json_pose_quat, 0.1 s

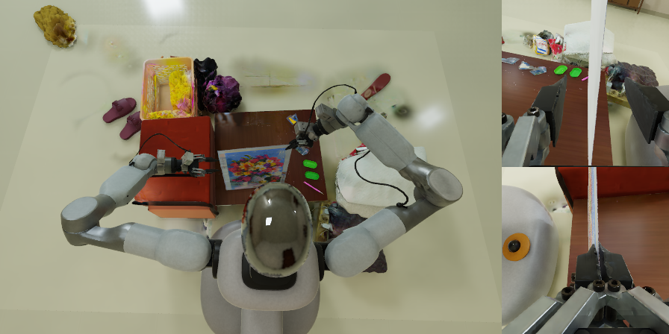R 411 -87 401, -21 66 -72, 98 12 -17, 2. L 363 202 307, 9 -97 -21, -98 -13 18, 48. Camera -1 49 1401, 31 1 -95, 3 -100 0
{"right": {"position": [0.411, -0.087, 0.401], "rotation": [0.326, -0.638, -0.674, -0.181], "gripper": 0.002}, "left": {"position": [0.363, 0.202, 0.307], "rotation": [0.465, 0.619, -0.469, 0.425], "gripper": 0.048}}

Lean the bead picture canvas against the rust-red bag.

{"right": {"gripper": 0.000}, "left": {"position": [0.363, 0.183, 0.306], "rotation": [0.467, 0.614, -0.472, 0.426], "gripper": 0.039}}
